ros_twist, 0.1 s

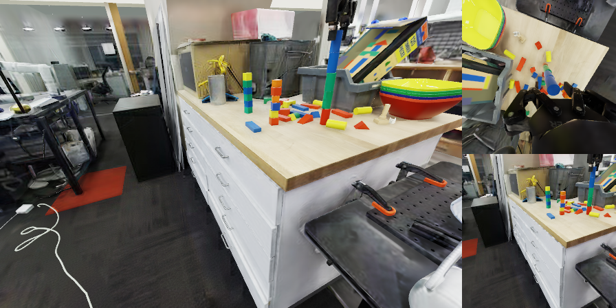R 472 -50 278, 0 0 -100, -28 96 0, 67. Camera -12 538 250, 82 -34 -47, -41 -91 -6

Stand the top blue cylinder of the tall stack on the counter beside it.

twist: {linear: {x: 0.003, y: -0.001, z: -0.003}, angular: {x: 0.01, y: 0.01, z: 0.04}}
gripper: {position: 0.026}
